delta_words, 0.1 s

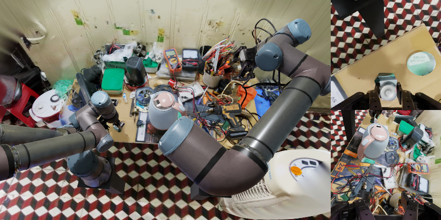R 314 676 583, -34 91 25, -21 -33 92, 63. L -259 1025 474, 3 100 6, -83 -1 55, 35. Camera 1069, 2 87 49, 100 -2 0

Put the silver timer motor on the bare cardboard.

R right 0 open 1 L down 3 tipaway 0 open 41
